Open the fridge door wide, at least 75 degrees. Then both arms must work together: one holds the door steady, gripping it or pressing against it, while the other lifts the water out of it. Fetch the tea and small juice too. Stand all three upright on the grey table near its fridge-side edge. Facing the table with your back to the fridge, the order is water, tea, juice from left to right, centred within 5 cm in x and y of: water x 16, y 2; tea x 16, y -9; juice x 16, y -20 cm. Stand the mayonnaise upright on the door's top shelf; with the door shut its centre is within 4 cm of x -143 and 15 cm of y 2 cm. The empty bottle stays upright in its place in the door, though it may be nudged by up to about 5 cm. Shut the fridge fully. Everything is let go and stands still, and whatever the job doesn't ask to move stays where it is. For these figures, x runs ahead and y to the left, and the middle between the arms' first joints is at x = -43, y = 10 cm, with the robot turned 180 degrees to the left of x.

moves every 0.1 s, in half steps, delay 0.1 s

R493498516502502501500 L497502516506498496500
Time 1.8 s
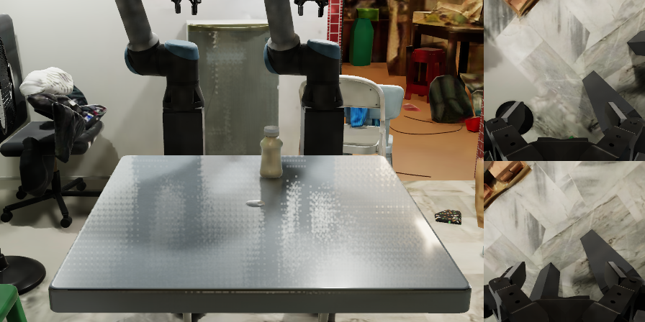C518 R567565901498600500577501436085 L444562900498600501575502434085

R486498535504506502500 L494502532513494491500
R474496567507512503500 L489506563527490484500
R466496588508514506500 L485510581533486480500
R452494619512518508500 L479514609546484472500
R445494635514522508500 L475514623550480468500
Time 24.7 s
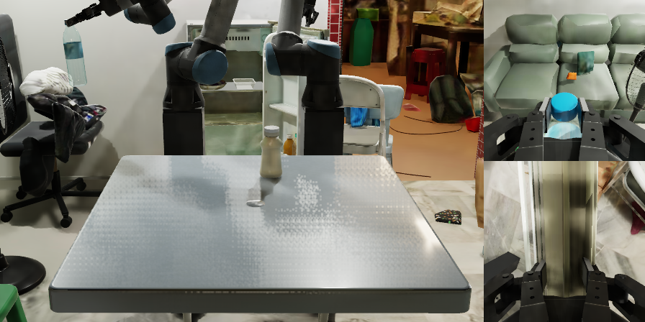C518 R568588999481598488588522542036 L368556755409542493493501600029

L611526373503450499490
L615528374502450501490
L619530381501452498490
L621530384501452498490
L624528387501452498490
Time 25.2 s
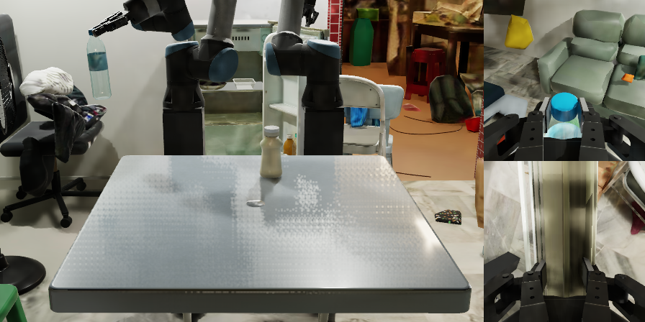C518 R568588999481598488588522542036 L394561727419542459455500590029

L626528388502452501490
L630528390502454501490
L632528393502454501490
L633528396501454498490
L634528399502454501490
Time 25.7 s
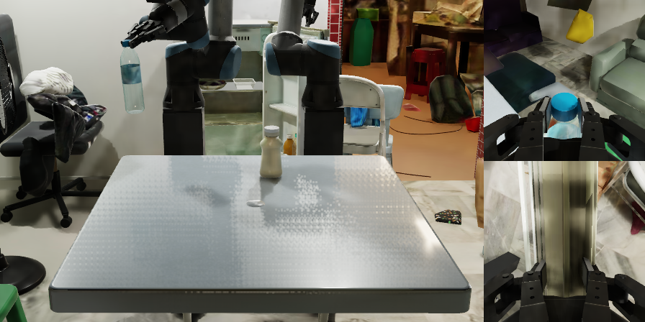C518 R568588999481598488588522542036 L423566703439542433426500568029

L638530400502456501490
L639530403502456501490
L640530406501458498490
L642530407500458500490
L642542411500460500490
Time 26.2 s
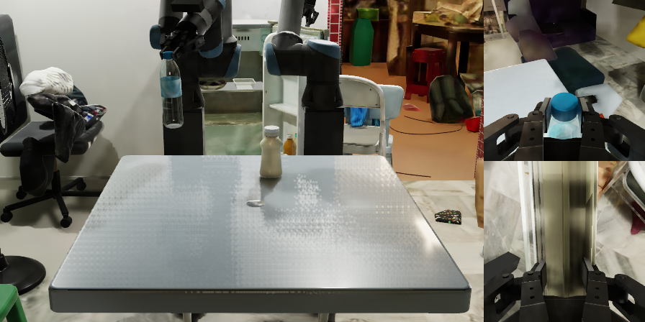C518 R568588999481598488588522542036 L454572681465542416408500539029

L639552417502462501490
L622574435502472501490
L606588452502482501490
L574592472502492501490
L555580481
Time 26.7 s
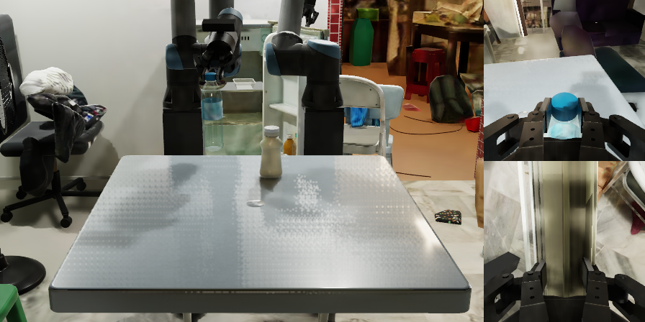C518 R568588999481598488588522542036 L482585666485542411401500517029

L526560492
L511546494
L501534498
L501532498
L500522500
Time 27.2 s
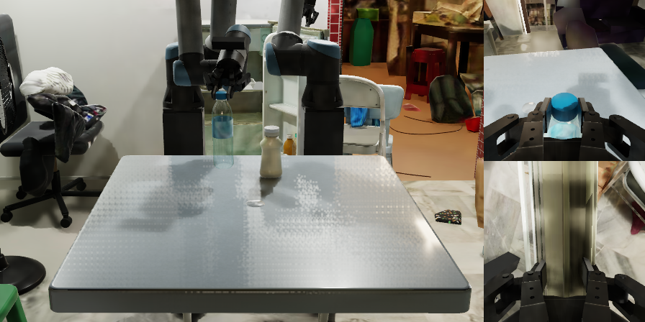C518 R568588999481598488588522542036 L487596665485542410401500516029

L500516500
L500508500
L500508500
L500508500
L500508500
L500506500
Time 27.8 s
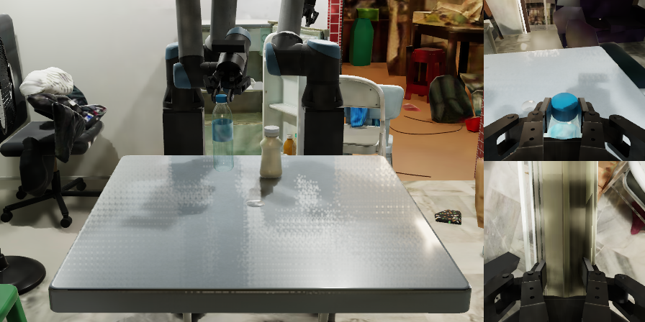C518 R568588999481598488588522542036 L487598665485542411401500516029

hold
hold
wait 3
L500500500500500500540
L500498500500500500540
L501498503500500500540
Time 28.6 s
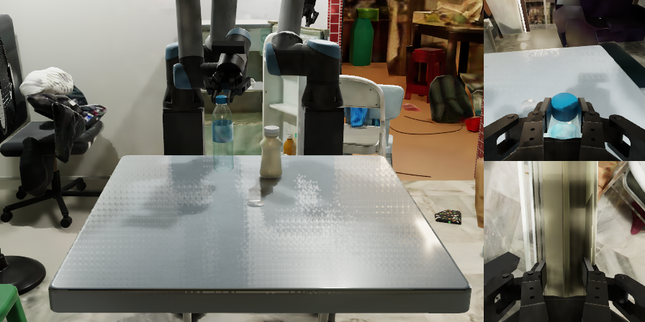C518 R568588999481598488588522542036 L487598665485543411401500516033

L501498503500500500540
L502494519500500500534
L505488533500500500521
L510478564500500500508
L515472582
